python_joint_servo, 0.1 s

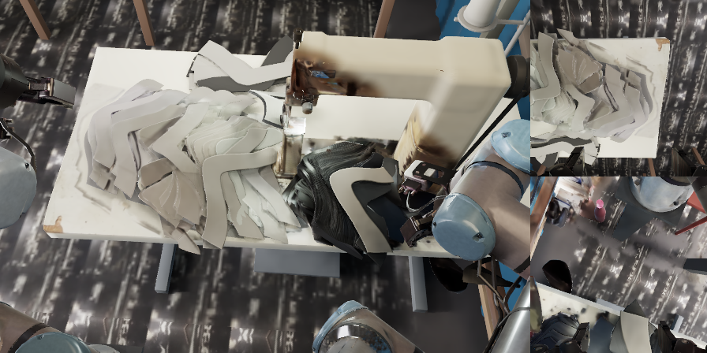R joints 55 -124 132 -94 -84 -57, 285 -309 205, 1 12 -99, -39 92 11, 71. L joints 71 -125 112 -102 -82 -16, 376 354 422, 45 -2 -89, 1 100 -2, 87. Camera -77 -37 1013, 50 4 -87, 7 -100 0
right.servo_j([0.960, -2.161, 2.298, -1.639, -1.471, -1.002])
right.gripper.move(0.071)
left.servo_j([1.239, -2.187, 1.948, -1.775, -1.437, -0.286])
left.gripper.move(0.087)

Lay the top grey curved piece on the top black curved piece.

right.servo_j([0.961, -2.162, 2.294, -1.637, -1.474, -1.003])
right.gripper.move(0.072)
